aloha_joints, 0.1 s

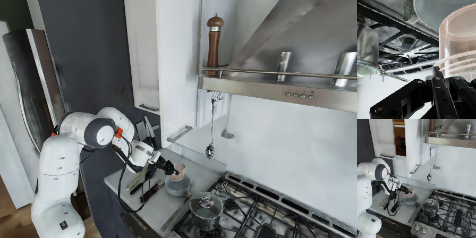R joints 9 14 10 -127 -86 132 129, 618 61 176, 58 -57 -58, 69 73 -3, 7. Camera 23 -592 889, 64 68 -36, 73 -68 0
[0.153, 0.247, 0.172, -2.218, -1.508, 2.299, 2.253, 0.07]

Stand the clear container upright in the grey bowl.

[0.148, 0.268, 0.164, -2.225, -1.577, 2.335, 2.318, 0.00]
